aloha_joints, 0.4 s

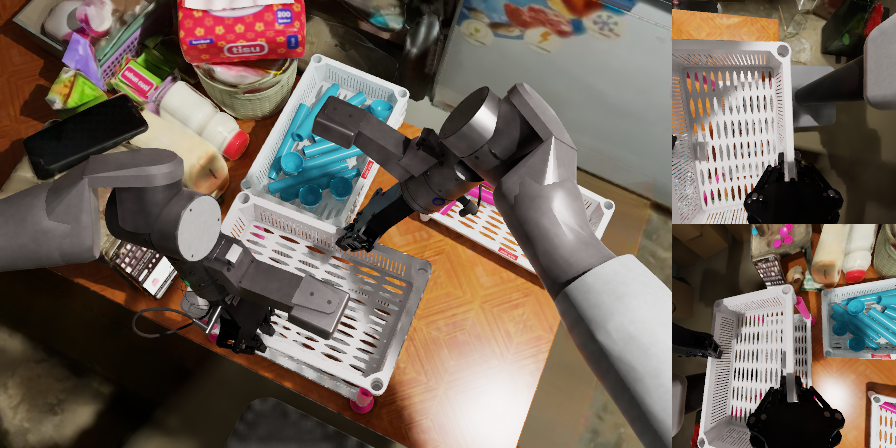R joints 98 1 -112 -54 69 41 67, 413 115 243, -34 43 -83, 93 1 -38, 13. L joints -128 66 128 -129 -55 49 -57, 253 154 246, -16 -33 -93, -98 -2 17, 15. Camera 172 17 1018, 30 14 -94, 43 -90 0
[-2.238, 1.146, 2.235, -2.251, -0.964, 0.850, -0.987, 0.21, 1.717, 0.022, -1.959, -0.943, 1.212, 0.716, 1.175, 0.18]

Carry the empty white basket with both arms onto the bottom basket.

[-2.237, 1.121, 2.241, -2.251, -0.951, 0.863, -0.984, 0.00, 1.701, 0.042, -1.950, -0.965, 1.225, 0.697, 1.138, 0.00]
